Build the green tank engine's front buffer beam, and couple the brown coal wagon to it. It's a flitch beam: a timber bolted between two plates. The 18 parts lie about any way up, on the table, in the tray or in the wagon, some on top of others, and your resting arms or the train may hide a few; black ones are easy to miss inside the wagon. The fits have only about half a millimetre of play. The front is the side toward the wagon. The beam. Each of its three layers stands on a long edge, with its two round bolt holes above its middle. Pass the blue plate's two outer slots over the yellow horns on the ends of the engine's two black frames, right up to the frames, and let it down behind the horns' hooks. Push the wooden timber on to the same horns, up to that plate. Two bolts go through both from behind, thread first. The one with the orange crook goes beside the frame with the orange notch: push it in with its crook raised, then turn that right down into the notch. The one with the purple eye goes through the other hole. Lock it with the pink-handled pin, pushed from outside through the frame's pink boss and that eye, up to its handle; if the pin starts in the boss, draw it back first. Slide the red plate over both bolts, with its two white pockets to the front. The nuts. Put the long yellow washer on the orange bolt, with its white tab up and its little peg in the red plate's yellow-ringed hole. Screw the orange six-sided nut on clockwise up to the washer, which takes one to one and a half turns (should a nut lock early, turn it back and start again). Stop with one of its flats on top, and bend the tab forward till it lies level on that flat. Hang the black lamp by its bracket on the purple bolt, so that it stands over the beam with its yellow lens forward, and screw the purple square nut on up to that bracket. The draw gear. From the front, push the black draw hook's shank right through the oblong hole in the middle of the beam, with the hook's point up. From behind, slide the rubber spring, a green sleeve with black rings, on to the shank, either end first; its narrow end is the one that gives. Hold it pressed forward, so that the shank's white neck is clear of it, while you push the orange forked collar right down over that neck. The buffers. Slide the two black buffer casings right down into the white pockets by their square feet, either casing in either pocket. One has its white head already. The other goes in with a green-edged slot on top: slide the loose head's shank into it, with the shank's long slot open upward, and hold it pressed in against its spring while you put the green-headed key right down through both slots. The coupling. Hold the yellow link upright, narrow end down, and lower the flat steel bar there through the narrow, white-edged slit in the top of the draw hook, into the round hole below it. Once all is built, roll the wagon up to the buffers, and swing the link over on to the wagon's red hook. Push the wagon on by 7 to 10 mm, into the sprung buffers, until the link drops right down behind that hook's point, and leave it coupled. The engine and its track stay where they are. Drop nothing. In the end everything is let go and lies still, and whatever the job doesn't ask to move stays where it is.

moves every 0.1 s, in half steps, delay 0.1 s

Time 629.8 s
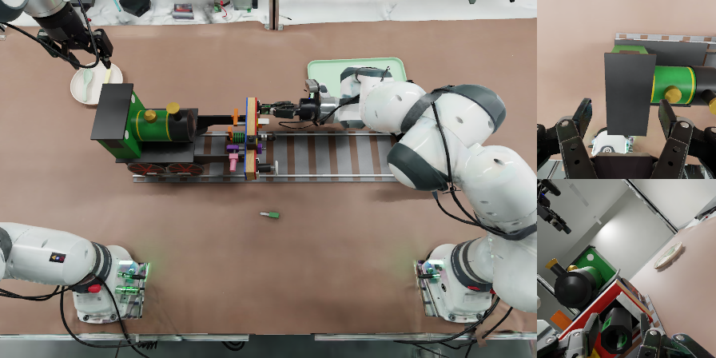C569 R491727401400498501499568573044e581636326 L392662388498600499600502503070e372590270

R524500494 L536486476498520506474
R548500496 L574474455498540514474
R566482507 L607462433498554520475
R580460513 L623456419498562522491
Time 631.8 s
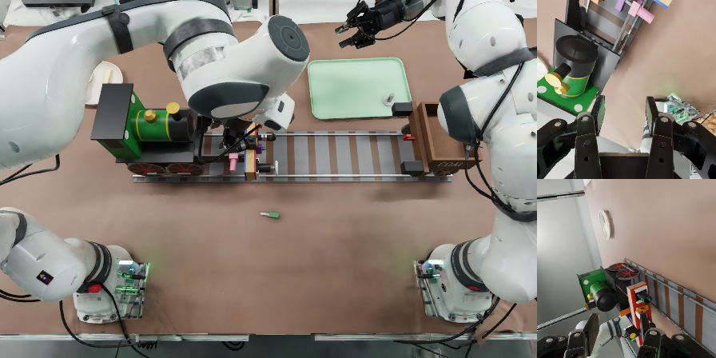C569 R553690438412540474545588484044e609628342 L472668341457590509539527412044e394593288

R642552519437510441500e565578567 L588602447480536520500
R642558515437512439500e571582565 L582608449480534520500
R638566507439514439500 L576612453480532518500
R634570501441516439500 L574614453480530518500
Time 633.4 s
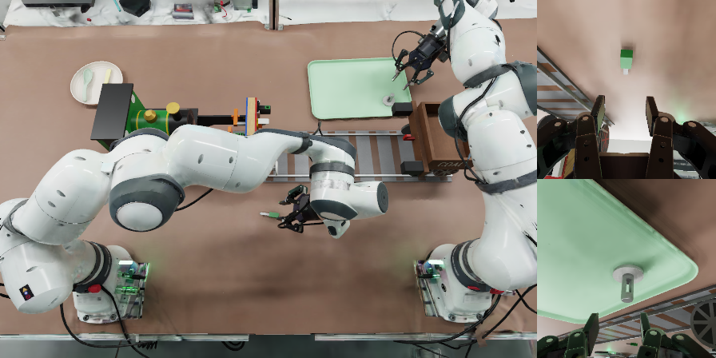C569 R613743434445569452570507429044e626659359 L507745318437577512486505401044e443640308

R500504486 L514538504492506498500
R498494488 L512512504492506498500
R498492488 L512494504494506498500
R500492488 L512486502494506498500
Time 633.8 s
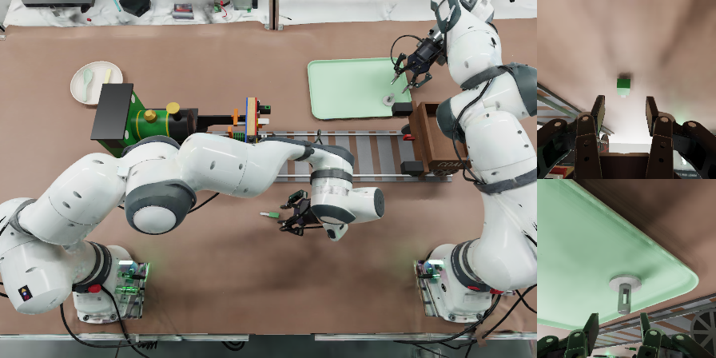C569 R613746434446569452570506429044e626660359 L508754318436576512486503401044e446647308

R500492488 L510486502494506498500
R500492488 L506488502494506498500
R500492488 L504488502494506500500
R500492488 L504490502494506500500
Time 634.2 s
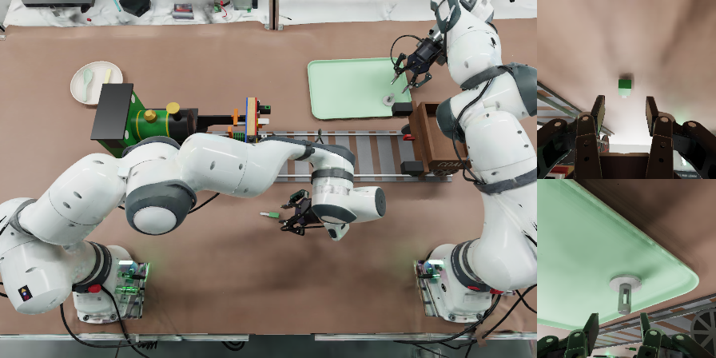C569 R613746434446569452570506429044e626660359 L509753318437577512486504401044e446647307

R500492488 L504488500494506500500
R498492488 L504488500494506500500
R498492490 L504488500494506500500
R498492494 L502490500494506500500
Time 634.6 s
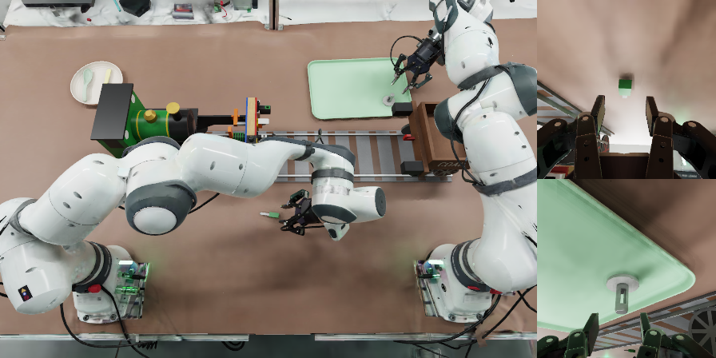C569 R614746433447570452570504429044e624659359 L509753318437577512486504401044e446647307

R500494496 L502490502494506500500
R500494498 L502490500494506500500
R500496498 L502490500494504500500
R500496498 L502490500496504500500
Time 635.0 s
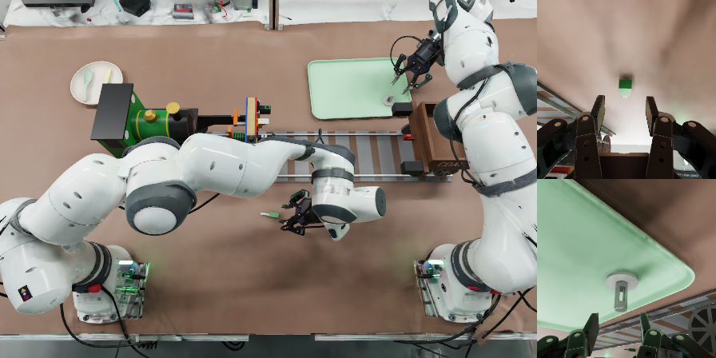C569 R613745433447570452570504429044e623659359 L509753318437577512485503401044e446647307

R500496500 L500490500
R500496500 L500490500
R500496500 L500490500
R500496500 L500490500
R500496500 L500490500
R500496500 L500490500
R500496500 L500492500
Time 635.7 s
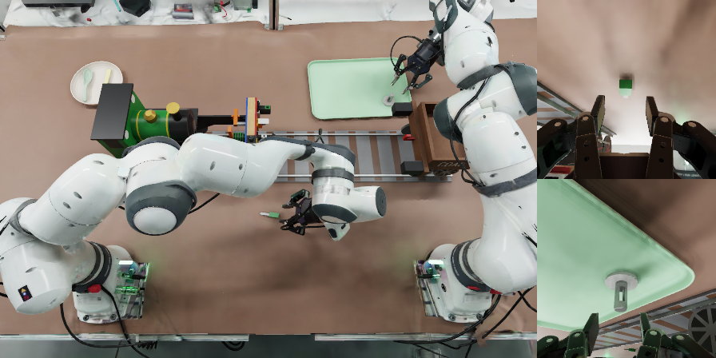C569 R613745432447570452570504429044e623659359 L509753318437577512485503401044e446647307

L498492500
L498492498
L498492498
L498492498
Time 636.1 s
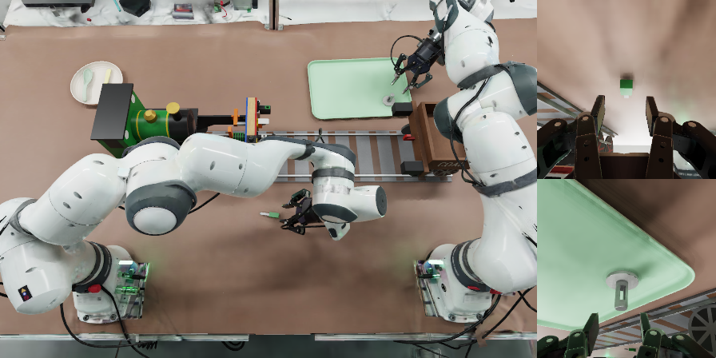C569 R613745433447570452570504429044e623658359 L509753318437577512483502401044e446647307

L496492498
L484508500
L472524502498498500500
L464534504
L458542502
L456540500
L458532500
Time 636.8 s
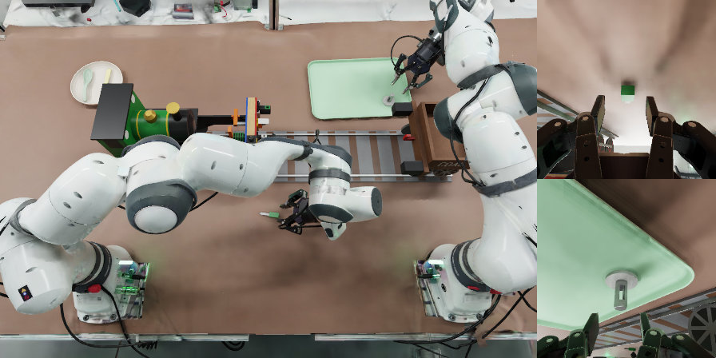C569 R613745432447570452570504429044e623658359 L507757319437577512483501401044e446647308

L466520500
L476508498
L482500498
L486496496
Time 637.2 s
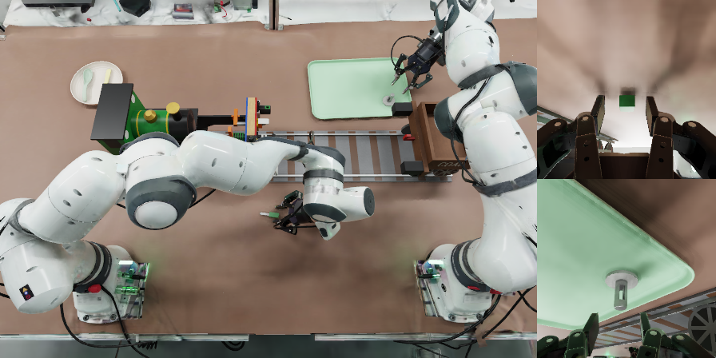C569 R613745432446570452570505429044e623658359 L504761319436577511483500401044e445647310

L486496496
L486496496
L484496496
L482498496
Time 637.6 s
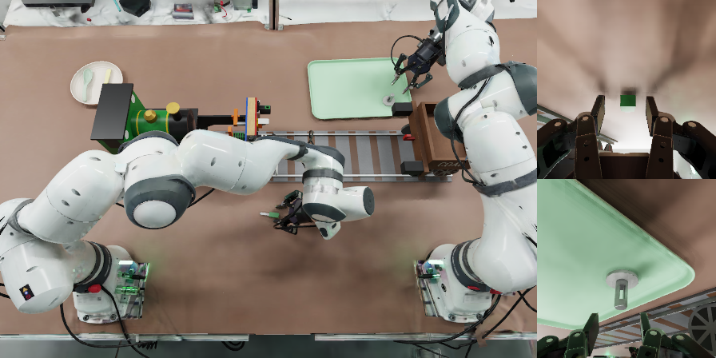C569 R613745432446570452570505429044e623658359 L504761320437577511484501401044e445646310

L484502494
L490504492
L494506490
L498506490
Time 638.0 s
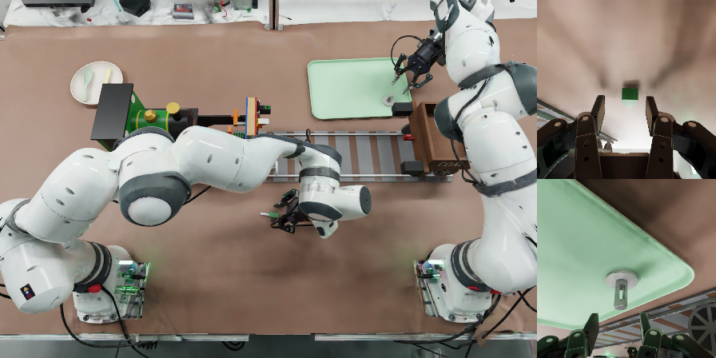C569 R613745432446570452570505429044e623658359 L502760320438577511484502401044e443644311

L500506490
L500504490
L500504490
L500504490
L500504490
L500504490
L500504492
L500504494
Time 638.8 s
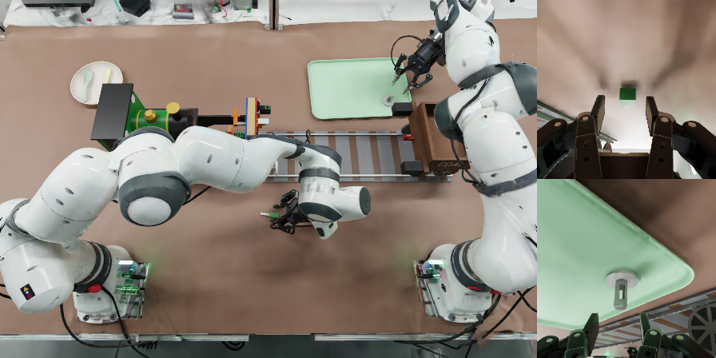C569 R613745432447570452570505429044e623658359 L502760320438577511484502401044e443644311

L500504496
L500504498
L500504498
L500504498
L500504498
L500504496
L502504498
hold
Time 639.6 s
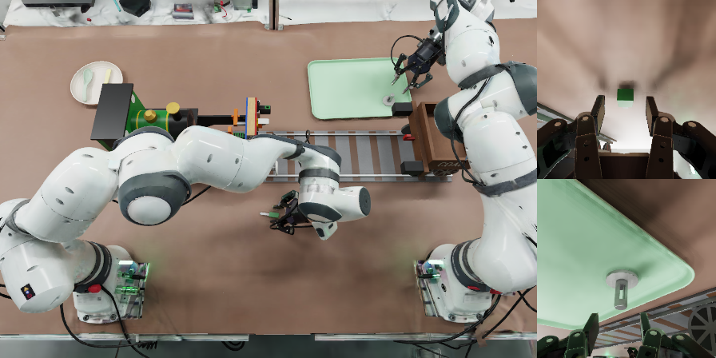C569 R613745432447570452570505429044e623658359 L502760319438577511484501401044e443644311

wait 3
L504502500500500498500
L504506500502498496500
L504506500
L504506500
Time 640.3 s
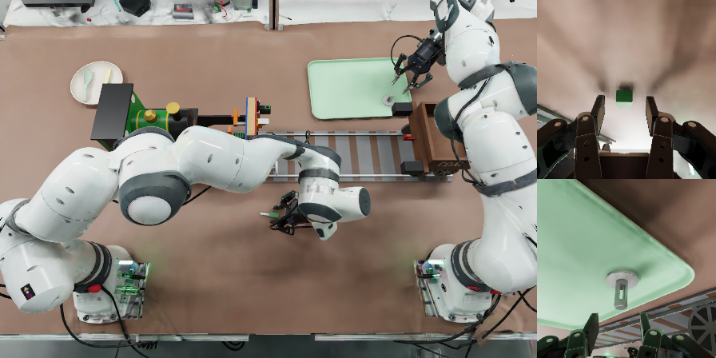C569 R613745432447570452570505429044e623658359 L502760319438578511485501401044e443644311

L502504500
L502504500
L500504500
L500504500
L500504500
L500504500
L500504500
hold
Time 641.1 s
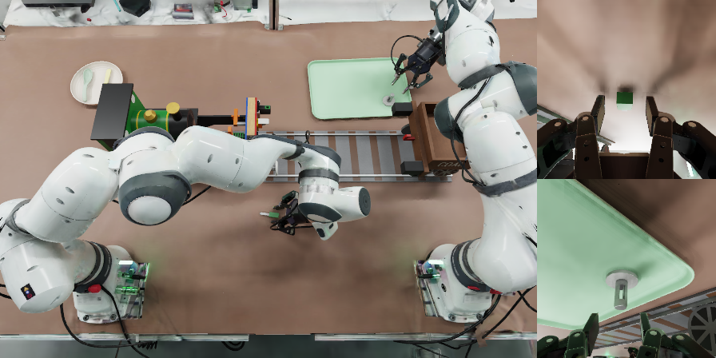C569 R613745432447570452570505429044e623658359 L502761319438578511485502401044e443644311

hold
hold
hold
hold
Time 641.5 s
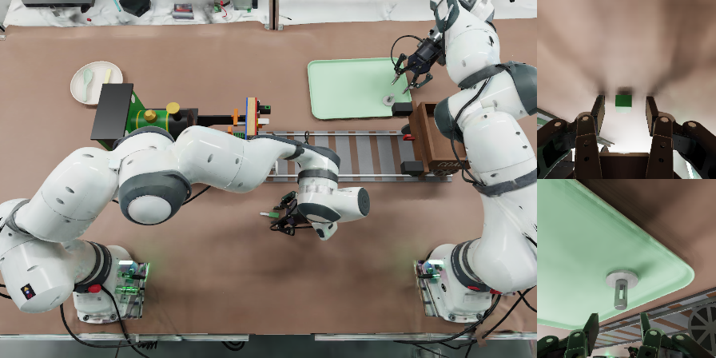C569 R613745432447570452570505429044e623658359 L502761319439578510485502401044e443644311

L500496502
L500496502
L500496502
L500496502
L500496502
L500496502
L500496502
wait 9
L500500502500500500460
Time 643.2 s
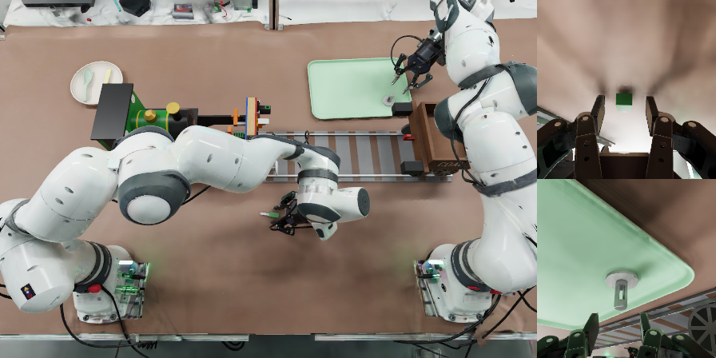C569 R613745432447570452570505429044e623658359 L502761319439578511485502401044e443643311

L500500500500500500460
L500500500500500500460
L500500500500500500473
L500500500500500500485
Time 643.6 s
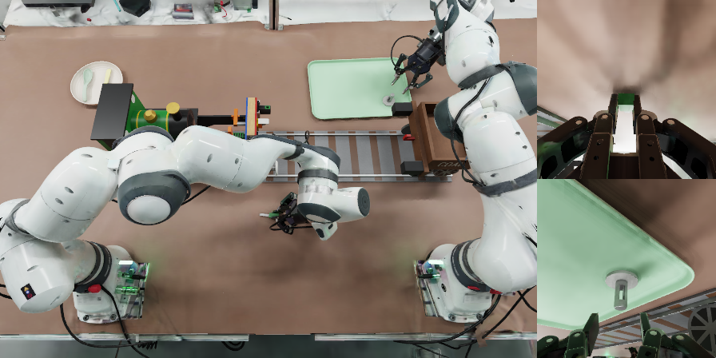C569 R613745432447570452570505429044e623658359 L502761319439578511485502401015e443643311

L500500500500500500485
L500500500500500500485
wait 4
L500480500
L500460500
L500462500
L498470498
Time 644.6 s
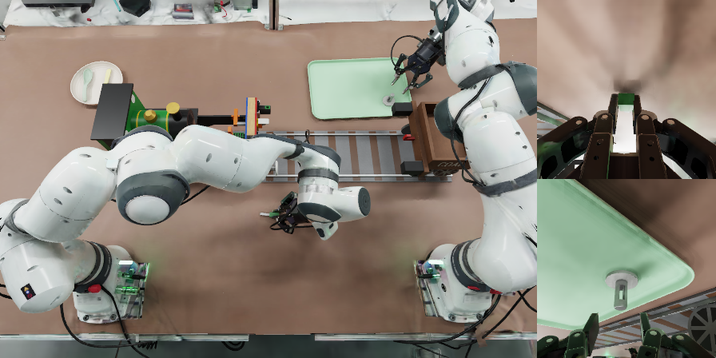C569 R613745432447570452570505429044e623658359 L503759319439579512485503401015e443642311

L494482496
L492492494
L490498492496500504490
L492498494496498504490
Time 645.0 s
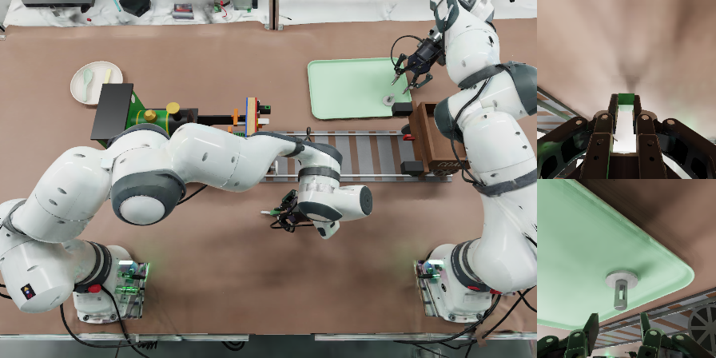C569 R613745432447570452570504429044e623658359 L503756320440579513484504401015e442640310

L494498494
L496498494
L496498494
L496498494
L498498494
L498498494
L498498494
L498498494
L498498494
L498498492
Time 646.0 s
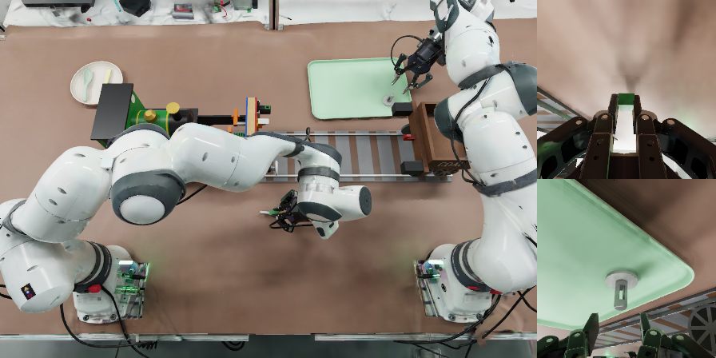C569 R613745432447570452570504429044e623658359 L502756320439578513484504401015e442640311

L500498492
L502500494
L502500494
L502500494
L502500494
L502500496
L502500496
hold
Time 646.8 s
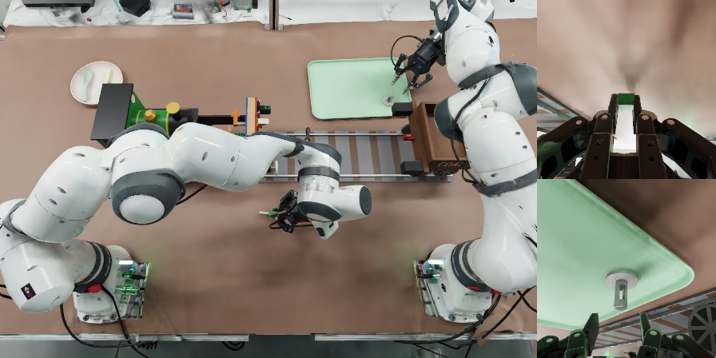C569 R613745432447570452570504429044e623658359 L502756319439578512485503401015e442640311

hold
R494518494500506498500 L502472496
R490536488498514496500 L502442498
R486552484500516494500 L502408506502498498490
R480564482500518494500 L502382514506496496490
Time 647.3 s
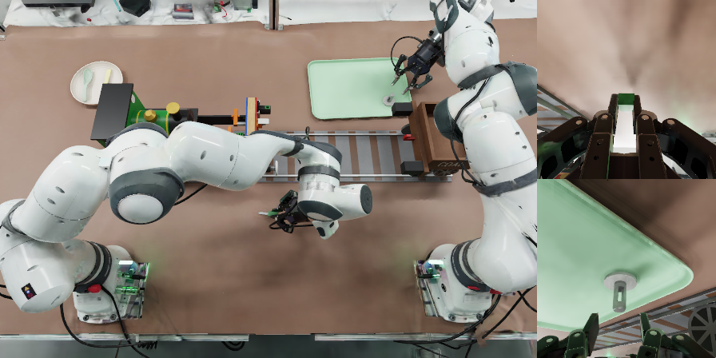C569 R614746432447570452569503427044e623659358 L502753319438578511486502401015e441638311

R474560482502516496500 L496366526514492492490
R474552484502512498500 L488360532522488490490
R480534490504510500500 L480360540528484486490
R486520494504508500500 L472364542532480484490
